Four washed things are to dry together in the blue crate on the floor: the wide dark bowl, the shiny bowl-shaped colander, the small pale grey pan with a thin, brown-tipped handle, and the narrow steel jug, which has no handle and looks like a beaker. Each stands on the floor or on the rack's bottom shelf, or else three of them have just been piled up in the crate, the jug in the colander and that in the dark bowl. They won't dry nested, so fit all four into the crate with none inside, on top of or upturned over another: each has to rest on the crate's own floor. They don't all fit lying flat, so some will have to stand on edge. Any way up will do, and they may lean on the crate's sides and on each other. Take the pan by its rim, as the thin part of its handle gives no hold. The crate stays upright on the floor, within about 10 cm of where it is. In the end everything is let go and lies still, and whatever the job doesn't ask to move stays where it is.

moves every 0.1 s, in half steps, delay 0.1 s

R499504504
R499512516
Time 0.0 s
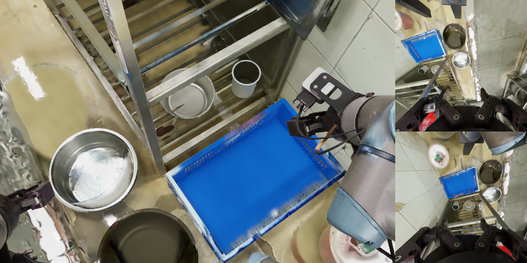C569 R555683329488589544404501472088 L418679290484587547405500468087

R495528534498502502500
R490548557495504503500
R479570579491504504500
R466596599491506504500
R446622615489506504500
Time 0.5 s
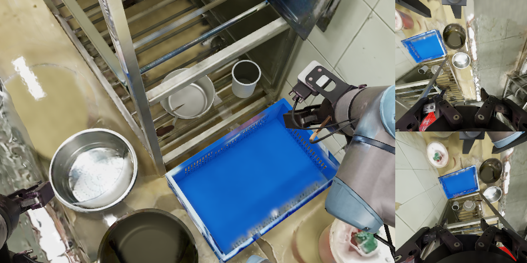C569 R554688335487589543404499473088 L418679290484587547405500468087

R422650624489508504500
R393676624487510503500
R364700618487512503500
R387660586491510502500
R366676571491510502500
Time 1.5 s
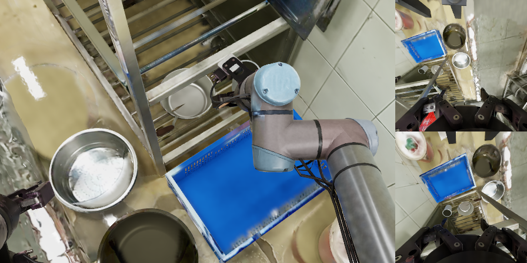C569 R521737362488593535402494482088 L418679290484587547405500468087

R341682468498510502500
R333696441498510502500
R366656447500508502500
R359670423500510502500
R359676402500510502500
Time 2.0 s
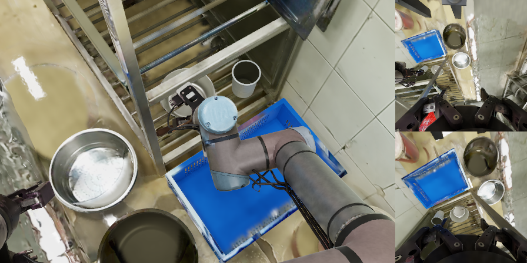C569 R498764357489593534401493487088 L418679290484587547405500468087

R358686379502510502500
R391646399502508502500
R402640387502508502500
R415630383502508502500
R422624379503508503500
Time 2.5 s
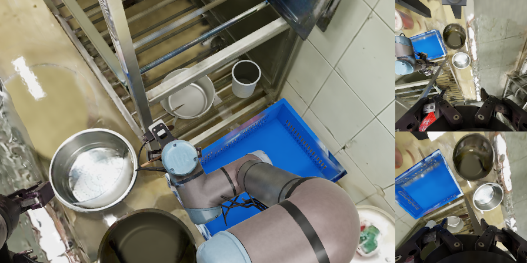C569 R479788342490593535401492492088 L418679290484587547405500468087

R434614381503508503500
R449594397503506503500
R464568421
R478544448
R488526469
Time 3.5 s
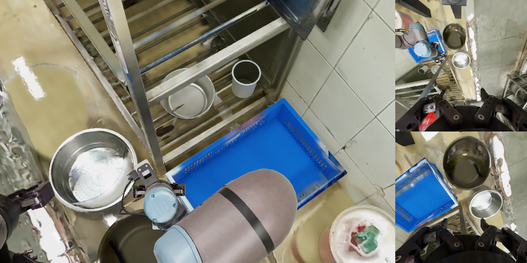C569 R468806323490592537401491495088 L418679290484587547405500468087

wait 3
R492506507498502502500
R471530520495510505500
R438566542490520510500
R403612561484534517500
R371660575479546522500
R348706580474556525500
R378672562479546520500
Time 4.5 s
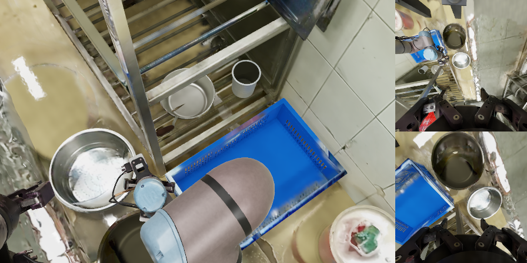C569 R458819330488594533402485509088 L418679290484587547405500468087

R374702555475550521500
R376726543473554521500
R403684530478544516500
R404708520476548517500
R411718505474550515500
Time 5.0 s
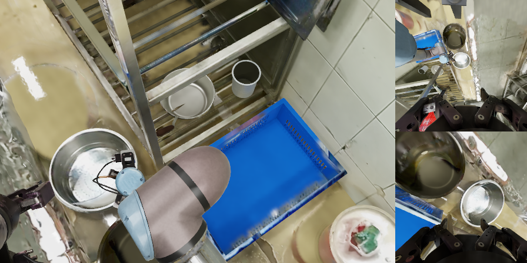C569 R439849338486596524410477537088 L418679290484587547405500468087

R417726496474552515500
R429710489477548513500
R448668487481538510500
R468612489487524505500
R481566492491514504500
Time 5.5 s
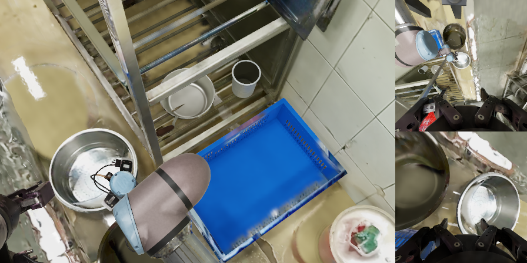C569 R428879338484597516423477560088 L418679290484587547405500468087

R491534496496508501500
R495516497
R498506500
hold
hold
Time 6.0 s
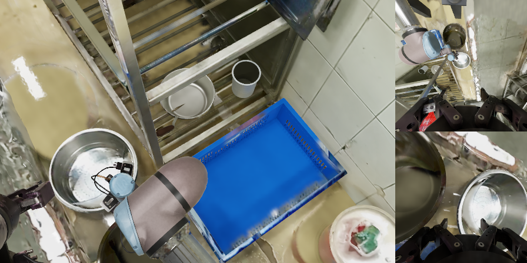C569 R426886337483598515427478564088 L418679290484587547405500468087

hold
hold
R496510501500500500460
R491522502500500500460
R489532504500500500460
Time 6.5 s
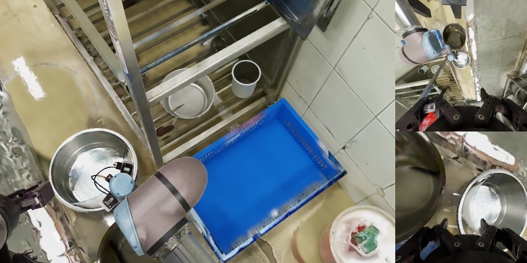C569 R426886337484598515427478564088 L418679290484587547405500468087

R487538503
R487538503500498500462
R489536504500498500478
R491532504500500500493
R491528502500500500494
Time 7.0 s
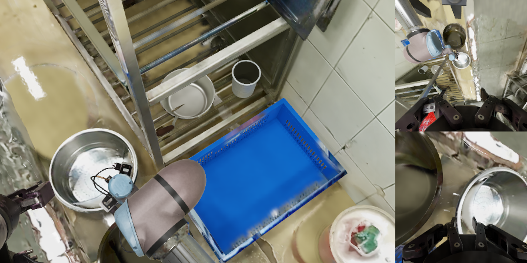C569 R424891338484598515427478564046 L418679290484587547405500468087

R491526502
R491524502
R493522503
R493520503
R493518503
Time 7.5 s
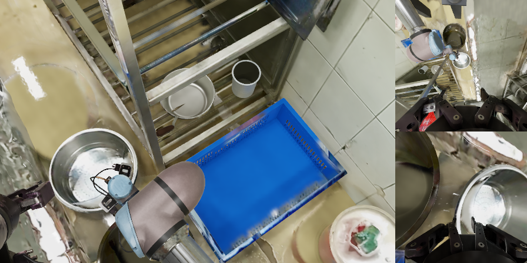C569 R423895338484598515427478564042 L418679290484587547405500468087

R494518501
R496516501
R496514501
R496512501
R496512501
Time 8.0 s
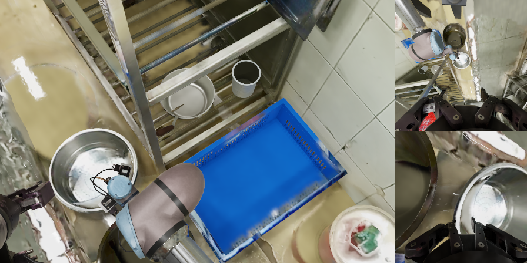C569 R422898338484598515427478564042 L418679290484587547405500468087

R498510502
R498510500
R498508500
R498508500
R498508500
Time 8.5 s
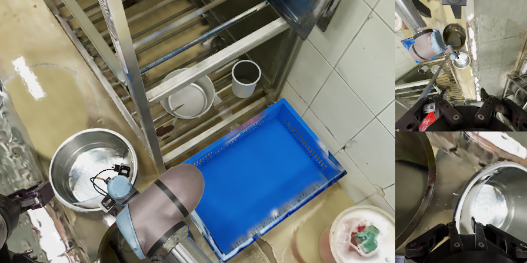C569 R422899339484598515427478564042 L418679290484587547405500468087

R498508502
R498508502
R498508502
R498508500
R498508500
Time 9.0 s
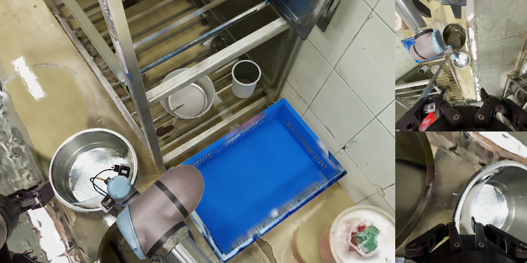C569 R421900339484598515427478564042 L418679290484587547405500468087

R498508500
R498506500
hold
hold
hold
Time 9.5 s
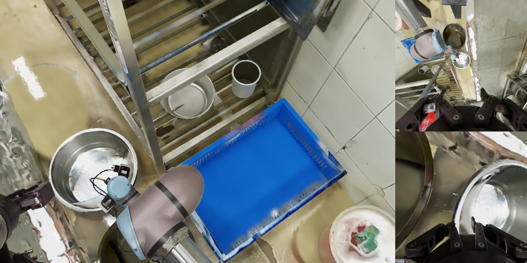C569 R421901339484598515427478564042 L418679290484587547405500468087

hold
hold
R500498500500500500460
R500498500500500500460
R500496500500500500460
hold
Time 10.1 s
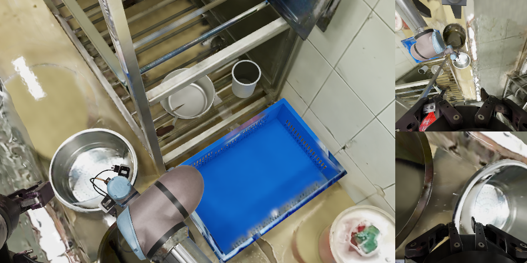C569 R421901339484598515427478564038 L418679290484587547405500468087

R500496500500500500466
R500494500500500500481
R500494502500500500495
R500494502500500500495
R500484502500500500495
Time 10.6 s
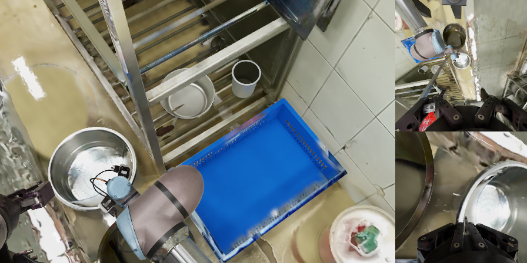C569 R421901338484598514427478564005 L418679290484587547405500468087

R500474502
R500464500
R500458500
R500452502
R500450502
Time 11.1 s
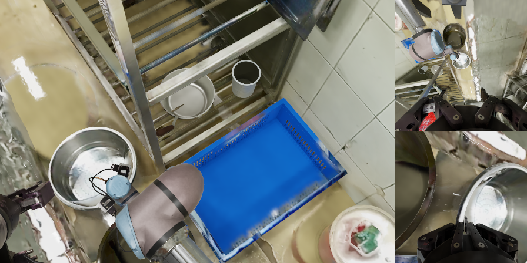C569 R421897338484598514427479564004 L418679290484587547405500468087

R497452503
R497464503
R497476503
R497486503
R497492503
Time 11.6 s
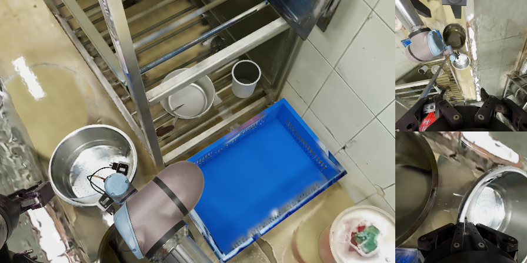C569 R421892338484598514427479564004 L418679290484587547405500468087

R497496503
hold
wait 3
R502494498500498500496
R511476494501492494496
R528446486503484488496
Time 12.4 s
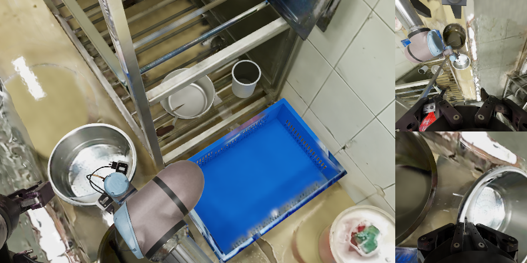C569 R421890339484598515426478564004 L418679290484587547405500468087

R548408476505472478496
R574370463506462471496
R600334444506450462496
R629304425505440456496
R608342435504452464496
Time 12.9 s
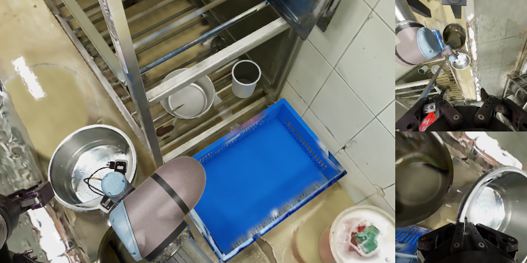C569 R429875335492599515416485552004 L418679290484587547405500468087

R632326418501446459496
R657314399500440455496
R631350414498452463496
R662332392497444458496
R691322373494438454496
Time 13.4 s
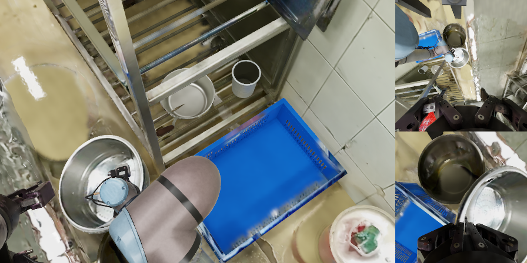C569 R449849323509598517403504525004 L418679290484587547405500468087

R658358393494450462496
R687348375493442458496
R706348360489438455496
R668382385492450463496
R689382373488448461496
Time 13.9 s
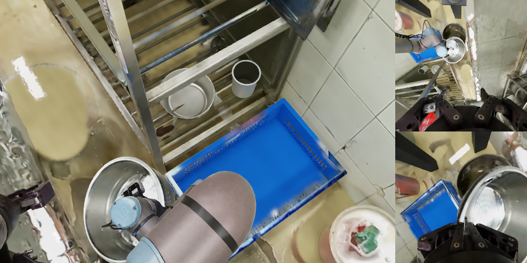C569 R475825306524595519403525496004 L418679290484587547405500468087

R696388368486448460496
R658416395489458467496
R662420392487458466496
R653430396488460469496
R643440404488464471496
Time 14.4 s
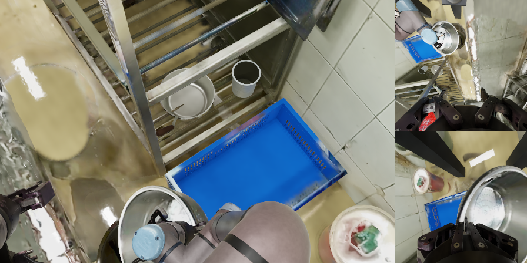C569 R500809289536591521414541471004 L418679290484587547405500468087

R617454421491470477496
R581470446493480484496
R550482466496488491496
R527492481497494493496
R515496489
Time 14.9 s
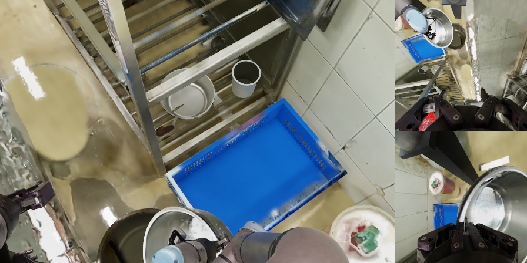C569 R515803279542588523423548458004 L418679290484587547405500468087

R510500492
R508500493
R505500495
R503500497
hold
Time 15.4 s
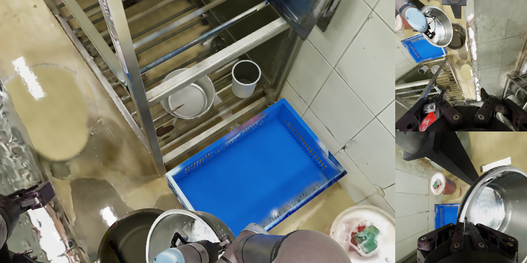C569 R517802278544587523424549457004 L418679290484587547405500468087

hold
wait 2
R498500508
R493502523502498502496
R487504550503496505496
R482506584505492505496
